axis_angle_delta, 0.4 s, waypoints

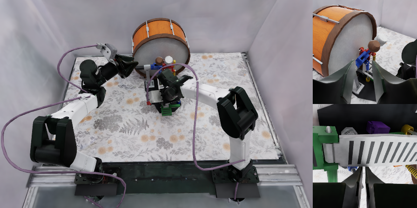R 380 -39 67, 33 23 -92, 89 25 38, 3. L 422 134 300, 64 -76 13, -77 -64 0, 29. Camera -126 23 853, 51 2 -86, 0 -100 -2

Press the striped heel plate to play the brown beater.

right position: -5.2 2.5 2.0; rotation: 0.38 0.32 -0.87 8.6; gripper: 0.4
left rotation: 0.34 0.94 -0.01 0.1; gripper: 3.0
